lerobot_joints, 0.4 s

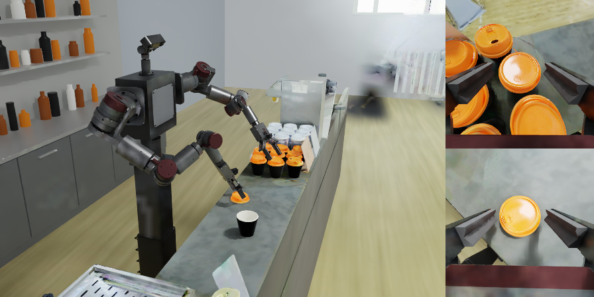R joints 148 -86 -128 -75 34 86 14, 424 -31 28, 37 35 -86, 69 -72 0, 81. L joints 36 47 -18 -113 -27 71 -70, 520 289 104, 61 -20 -76, -31 -95 0, 82. Camera 939 -1679 884, -32 88 -34, 94 34 0
{"right_j1.pos": 148.2, "right_j2.pos": -86.3, "right_j3.pos": -128.2, "right_j4.pos": -75.3, "right_j5.pos": 34.4, "right_j6.pos": 86.4, "right_j7.pos": 13.8, "right_grip.pos": 98, "left_j1.pos": 36.0, "left_j2.pos": 46.6, "left_j3.pos": -17.5, "left_j4.pos": -112.8, "left_j5.pos": -26.8, "left_j6.pos": 71.2, "left_j7.pos": -70.2, "left_grip.pos": 99}

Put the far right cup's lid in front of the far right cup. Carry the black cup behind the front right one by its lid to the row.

{"right_j1.pos": 146.0, "right_j2.pos": -87.9, "right_j3.pos": -126.7, "right_j4.pos": -72.8, "right_j5.pos": 31.4, "right_j6.pos": 83.9, "right_j7.pos": 11.5, "right_grip.pos": 100, "left_j1.pos": 36.0, "left_j2.pos": 47.7, "left_j3.pos": -16.7, "left_j4.pos": -109.7, "left_j5.pos": -26.7, "left_j6.pos": 69.2, "left_j7.pos": -69.4, "left_grip.pos": 100}
